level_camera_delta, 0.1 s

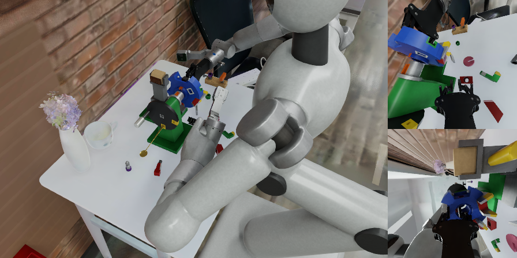R -31 806 984, -59 1 -80, 3 100 -1, 26. L 16 910 871, -13 62 77, 91 38 -15, 16. Camera 983, 0 73 68, 100 0 0

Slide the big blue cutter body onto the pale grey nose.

R500499499500500500474 L500500500500500500501
